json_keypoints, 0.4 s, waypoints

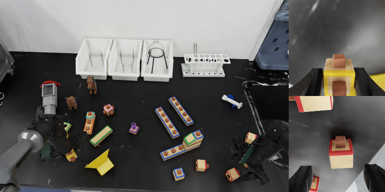R 289 -282 62, -9 27 -96, -92 -39 -3, 55. L 311 305 62, 6 1 -100, 57 -82 3, 31. Camera -1 24 766, 65 3 -76, 5 -100 0
{"right": {"points": [299.2, -313.8, 176.8, 323.4, -266.8, 62.8, 254.4, -296.2, 60.7]}, "left": {"points": [304.0, 304.0, 181.9, 325.7, 284.0, 62.9, 296.5, 325.7, 61.4]}}

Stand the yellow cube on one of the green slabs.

{"right": {"points": [299.1, -313.7, 176.9, 323.7, -266.7, 62.9, 254.2, -296.3, 60.7]}, "left": {"points": [307.8, 312.8, 196.1, 322.4, 304.9, 76.8, 317.3, 324.3, 76.6]}}
